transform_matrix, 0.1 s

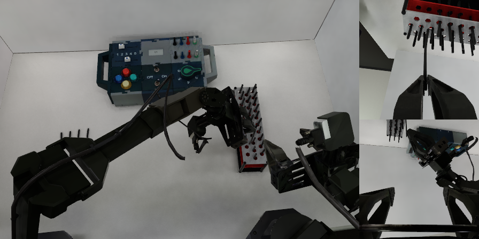R 168 -247 385, 79 22 -57, -23 97 6, 71. L 274 -235 212, -9 -68 -73, 99 1 -12, 3. Camera -31 -39 931, 43 -2 -90, -9 -100 -2
right matrix: -0.568 -0.230 0.790 0.168 -0.084 0.971 0.223 -0.247 -0.819 0.061 -0.571 0.385; gripper: 0.071
left matrix: -0.088 0.992 -0.088 0.274 0.737 0.005 -0.676 -0.235 -0.671 -0.124 -0.731 0.212; gripper: 0.003

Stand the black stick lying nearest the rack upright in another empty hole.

right matrix: -0.568 -0.231 0.790 0.168 -0.084 0.971 0.224 -0.247 -0.819 0.061 -0.570 0.386
left matrix: -0.092 0.991 -0.094 0.274 0.745 0.006 -0.668 -0.232 -0.661 -0.131 -0.739 0.200; gripper: 0.000
